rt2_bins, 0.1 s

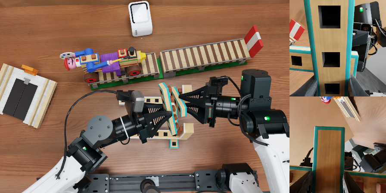R 208 -81 285, 22 94 -26, -55 -10 -83, 31. L 183 -33 286, 34 -94 1, -75 -26 61, 31. Camera 22 33 910, 31 -2 -95, -3 -100 1

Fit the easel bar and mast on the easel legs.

0 128 128 128 127 128 128 255 128 128 128 128 128 128 255
